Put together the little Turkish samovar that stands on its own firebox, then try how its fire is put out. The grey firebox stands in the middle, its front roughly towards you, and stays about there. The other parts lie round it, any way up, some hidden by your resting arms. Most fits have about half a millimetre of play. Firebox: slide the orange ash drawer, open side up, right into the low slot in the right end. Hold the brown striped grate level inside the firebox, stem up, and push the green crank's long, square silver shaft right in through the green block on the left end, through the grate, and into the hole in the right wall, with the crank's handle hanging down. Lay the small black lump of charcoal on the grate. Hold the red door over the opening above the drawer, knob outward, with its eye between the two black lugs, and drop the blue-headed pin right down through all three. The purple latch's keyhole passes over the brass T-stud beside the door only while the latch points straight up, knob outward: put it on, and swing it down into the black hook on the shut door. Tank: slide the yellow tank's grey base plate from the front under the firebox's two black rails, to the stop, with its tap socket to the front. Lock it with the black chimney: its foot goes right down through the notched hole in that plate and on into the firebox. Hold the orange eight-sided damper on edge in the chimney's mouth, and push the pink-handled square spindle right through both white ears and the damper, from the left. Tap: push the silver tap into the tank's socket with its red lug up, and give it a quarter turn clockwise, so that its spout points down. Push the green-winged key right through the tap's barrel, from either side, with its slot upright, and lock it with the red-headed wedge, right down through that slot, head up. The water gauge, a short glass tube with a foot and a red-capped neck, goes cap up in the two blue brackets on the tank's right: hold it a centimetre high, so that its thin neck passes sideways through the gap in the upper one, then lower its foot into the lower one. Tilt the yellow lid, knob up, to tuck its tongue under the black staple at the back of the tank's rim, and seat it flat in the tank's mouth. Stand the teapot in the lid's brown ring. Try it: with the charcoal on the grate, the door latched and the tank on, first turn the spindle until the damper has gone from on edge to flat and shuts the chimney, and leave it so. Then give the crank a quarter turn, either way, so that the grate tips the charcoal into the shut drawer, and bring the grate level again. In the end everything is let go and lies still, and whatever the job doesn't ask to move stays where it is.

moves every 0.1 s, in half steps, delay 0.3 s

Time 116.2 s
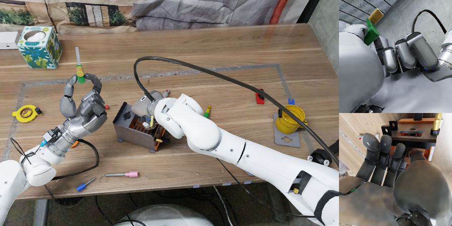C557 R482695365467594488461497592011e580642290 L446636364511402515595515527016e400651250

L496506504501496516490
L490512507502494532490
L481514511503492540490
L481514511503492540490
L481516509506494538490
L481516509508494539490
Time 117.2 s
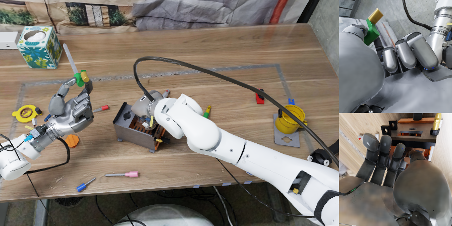C557 R482695365467594488461497592011e580643290 L442643367553416513576554536016e391644249

L477516517512494537490
L477516517512494537490
L477516517514494537490
L477518517516494537490
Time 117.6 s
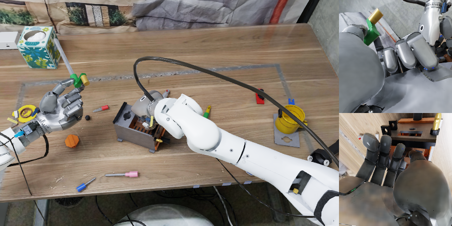C557 R482695365467594488461497592011e580643290 L438648370573433510558569543016e386639249

L477518517516496537490
L479520517514496537490
L477520517516496537490
L477522517516498535490
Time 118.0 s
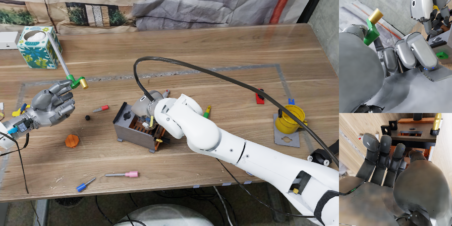C557 R482695365467594488461497592011e580643290 L435652373587451508539577551016e384636250

L477522517516498535490
L477522517518498535490
L475524516518500535490
L475524518518500535490
